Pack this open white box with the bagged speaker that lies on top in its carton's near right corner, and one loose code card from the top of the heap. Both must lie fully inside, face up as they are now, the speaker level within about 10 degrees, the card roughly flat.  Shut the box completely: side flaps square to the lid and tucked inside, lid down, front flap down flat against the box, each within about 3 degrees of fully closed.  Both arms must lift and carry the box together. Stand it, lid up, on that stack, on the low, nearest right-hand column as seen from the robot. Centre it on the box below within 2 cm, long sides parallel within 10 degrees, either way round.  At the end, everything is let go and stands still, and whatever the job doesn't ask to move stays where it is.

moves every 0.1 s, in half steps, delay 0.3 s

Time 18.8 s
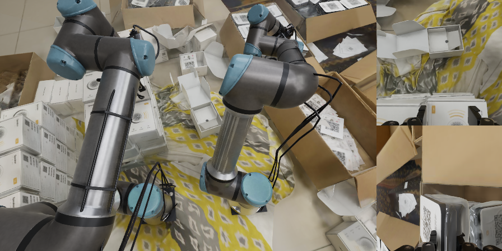C562 R618678460568569524433573482025 L453643367525597506524500403056

R349458405496562502490
R335472396498568498490
R329480392498572496490
R325482388500574494490
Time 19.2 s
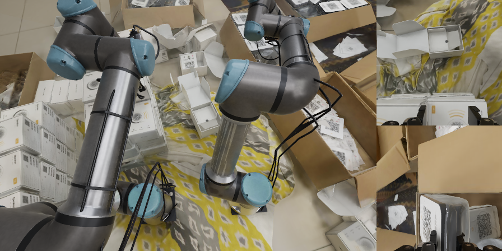C562 R607668453564576511425565486025 L453643367525597506524500403056

R325488388500574494490
R325494388500574492490
R327506390498574492490
R329514392498572494490
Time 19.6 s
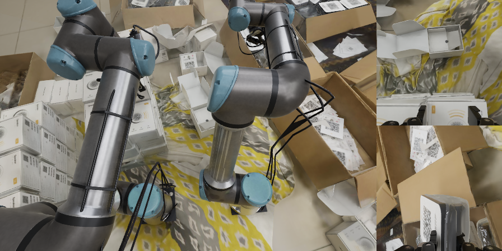C562 R587666441564576491424565508025 L453643367525597506524500403056

R333526396498570494490
R335534398498570494490
R339548401498568494490
R341558403498566494490
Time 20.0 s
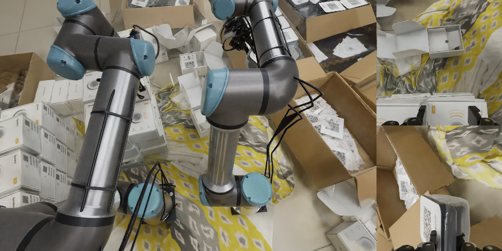C562 R565667428560575472431566529025 L453643367525597506524500403056

R343566405498564494490
R346572407498564494490
R348576409500564494490
R348580407498564494490
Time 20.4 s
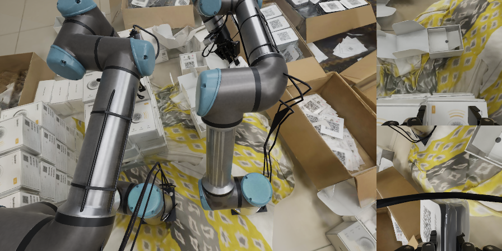C562 R546673416550574455443567547025 L453643367525597506524500403056

R358576415498560496490
R366572420498554496490
R393558437498544496490
R418544452500534496490
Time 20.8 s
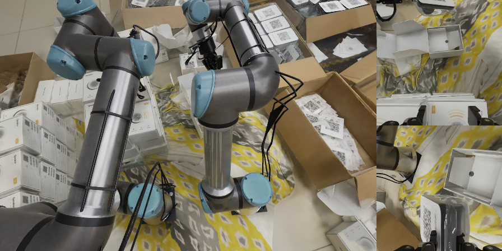C562 R527682405538573443458568560025 L453643367525597506524500403056

R446528468500522498490
R469516481500514498490
R486508491500506498490
R494502494
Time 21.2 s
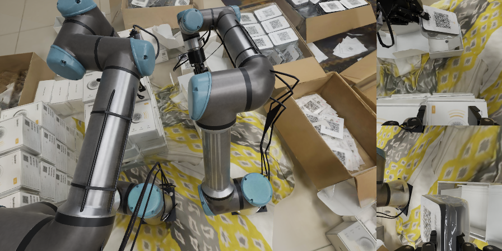C562 R513690397527572436471569566025 L453643367525597506524500403056

hold
hold
hold
hold
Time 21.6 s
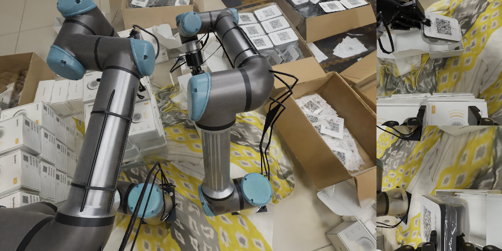C562 R510692395525572435474570567025 L453643367525597506524500403056

hold
R502504500
R502510500
R502528500
R502544498498500498490
R504564496496498496490
R506580496494498496490
R506584496494498496490
R504582496492498496490
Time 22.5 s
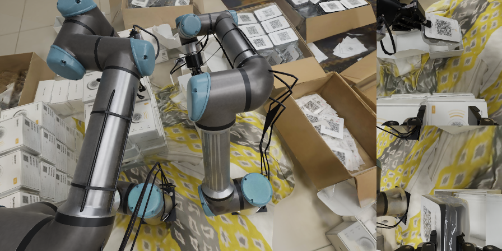C562 R510694395525572435475570567025 L453643367525597506524500403056

R504572496492498496490
R502560496492500496490
R502552496492500496490
R502546496492500496490
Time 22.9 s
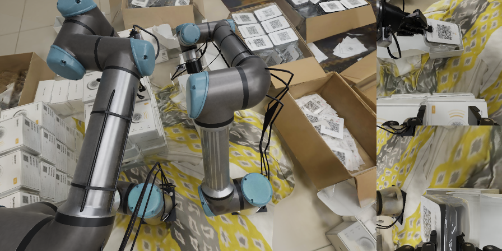C562 R511703394527569433476572565025 L453643367525597506524500403056

R502540496490500496490
R502536496488500497490
R502532494486500495490
R504528492486500495490
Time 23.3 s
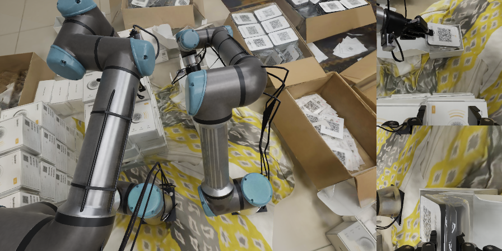C562 R511710394528567431477574563025 L453643367525597506524500403056

R504524492486500495490
R504522492486500495490
R502518494490500496490
R502514496492500496490
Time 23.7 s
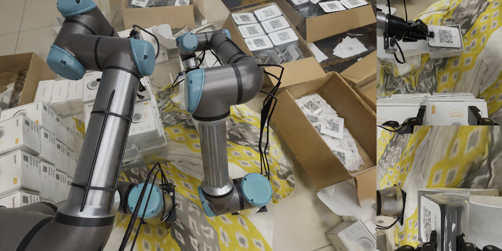C562 R512714393529562428478578558025 L453643367525597506524500403056

R502510498
R500506498
R502502498
R502498498502500502490
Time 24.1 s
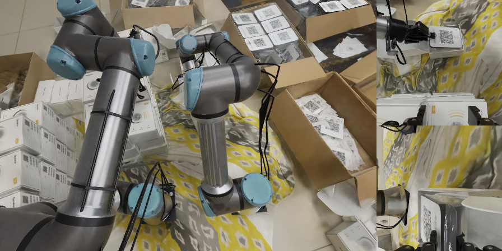C562 R512716392530558425480581555025 L453643367525597506524500403056

R500496498506500504514
R500494498508500504513
R496490508508500504513
R495492516506500504513
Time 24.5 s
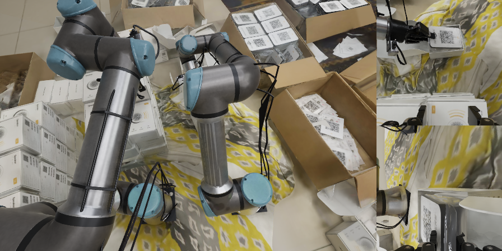C562 R512717391531558424480582554025 L453643367525597506524500403056

R493486524504500502510
R491482530
R497458530
R503438530
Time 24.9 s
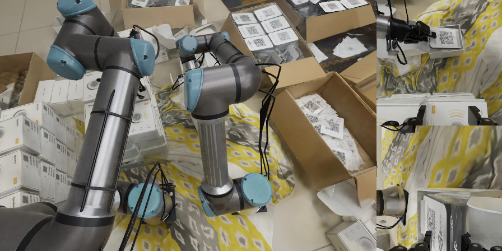C562 R512716392530560426479580556038 L453643367525597506524500403056

R507426528
R509420526
R509430520
R509442516
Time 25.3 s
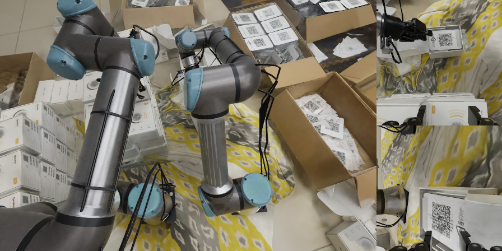C562 R511711395530561427479579557038 L453643367525597506524500403056

R506460510
R504476508
R502486504
R502492504
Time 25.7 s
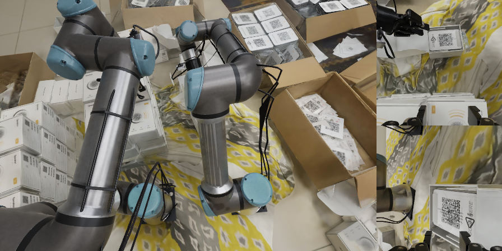C562 R512703398530561426479580557038 L453643367525597506524500403056

R502494502
R502496502
R500496502
hold
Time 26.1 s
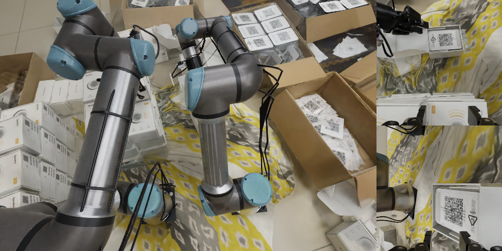C562 R513701398530561426479580557038 L453643367525597506524500403056

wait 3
R514494499502500502500
R526492497504498504500
R565482487512494509500
R599474479519492513500
R641462469529488519500
R671454464535484522500
R692448459539482524500
R704446454541482526500
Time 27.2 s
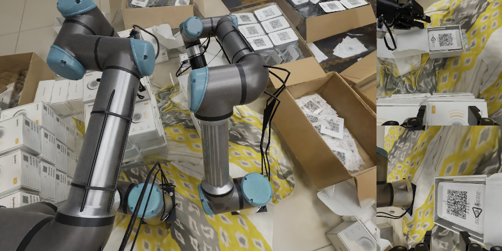C562 R519699397529565430475576560038 L453643367525597506524500403056

R710448452541482526500
R712450452541482528500
R714456450543480528500
R716460450543480528500
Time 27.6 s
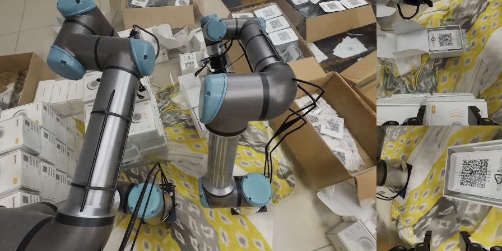C562 R541692393526578443463563569038 L453643367525597506524500403056

R718468450543480528500
R718476450543480526500
R718484450543480528500
R718492452545480528500
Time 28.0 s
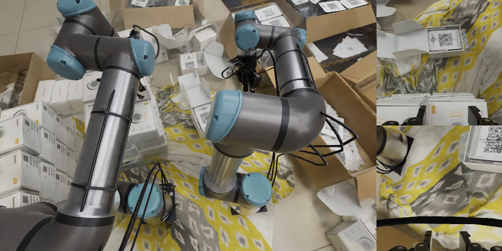C562 R567687388519589460451545575038 L453643367525597506524500403056

R720496452545480528500
R720498452545480528500
R722500450545480528500
R722500450545480528500
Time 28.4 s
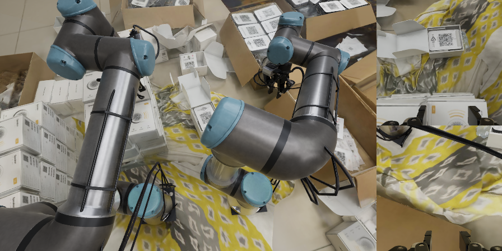C562 R593684382510597478441524577038 L453643367525597506524500403056

R722502450545480528500
R722502450545480528500
R722502452545480528500
R722504452545482528500
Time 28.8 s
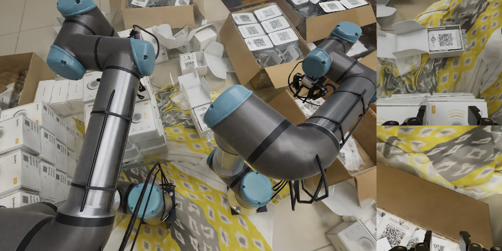C562 R619684377499600497433502574038 L453643367525597506524500403056

R712518452543482526500
R702530455541484526500
R682554457537484522500
R666576462535486522500
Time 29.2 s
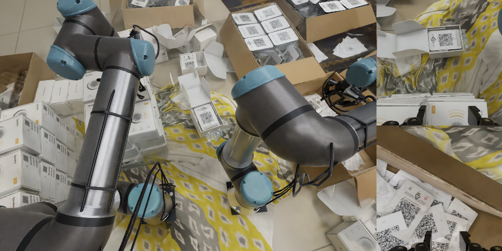C562 R645684372487598514428480567038 L453643367525597506524500403056

R643590467531488519500
R623598470527490517500
R593584478521492513500
R571570483514494509500
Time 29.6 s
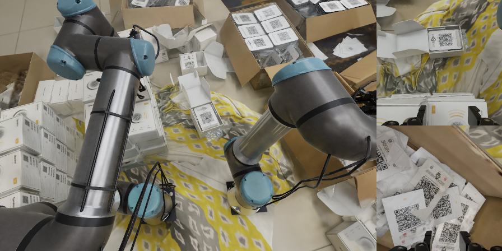C562 R668689367476593528427463557038 L453643367525597506524500403056

R546548490508496508500
R526530493504498504500
R514518495
R506510498
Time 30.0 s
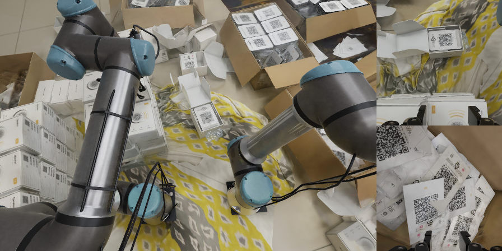C562 R680699364469588536427454550038 L453643367525597506524500403056

R504508500
R502506500
R502504500
hold
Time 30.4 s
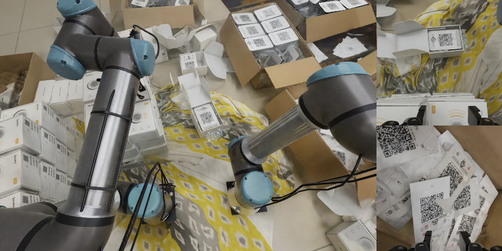C562 R683701363468587537427453549038 L453643367525597506524500403056

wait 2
R500508500
R500514500
R500530498502504502494
R500546498502506502494
R500564496502508502485
R500578496502510502485
R500586496504512500489
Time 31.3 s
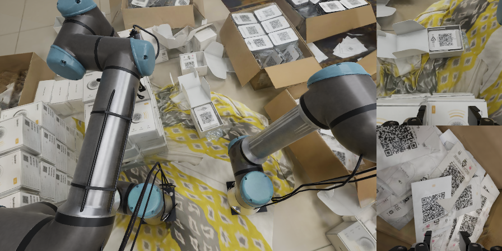C562 R683703363468587537427452549038 L453643367525597506524500403056

R500592496504512500490
R500594496504512500500
R500594496504512502500
R500582498502510502500
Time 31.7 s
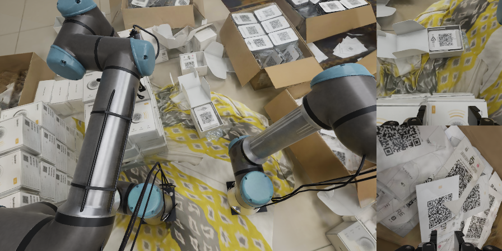C562 R683711363469587539429451552024 L453643367525597506524500403056

R498568498502508502500
R496554500
R494544500
R492532502
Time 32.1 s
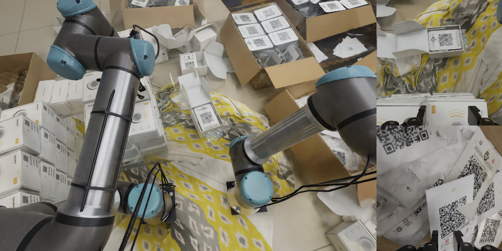C562 R684722362471586542432451554022 L453643367525597506524500403056

R490522502
R490516504
R492510504
R492506504
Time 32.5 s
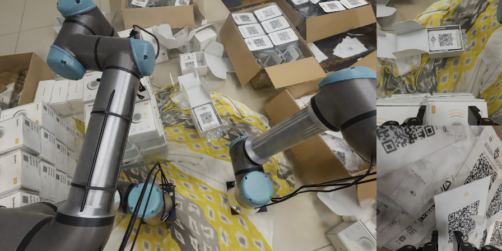C562 R683727362472586543433450555022 L453643367525597506524500403056

R494504502
R496504502
R496502500
hold
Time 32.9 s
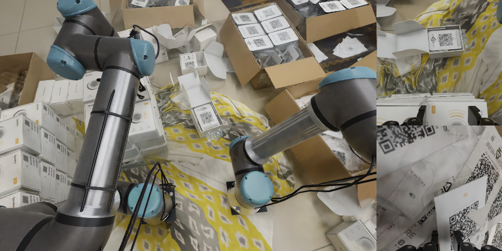C562 R683728363472586543433450555022 L453643367525597506524500403056

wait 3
R498504502
R496504502500500498500
R498506504
R496506504500502498500
R498502504500502498477
R500498502500502498477
R500484504500502498477
R500472506
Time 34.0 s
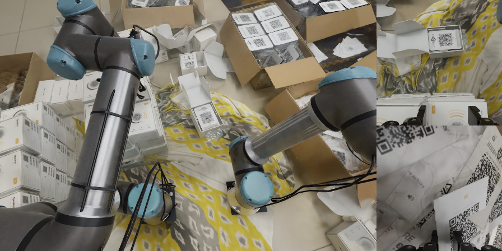C562 R682729363472586543433450555022 L453643367525597506524500403056

R493452514500500500481
R487434523500500500481
R476422533500500500483
R466416542500500500486
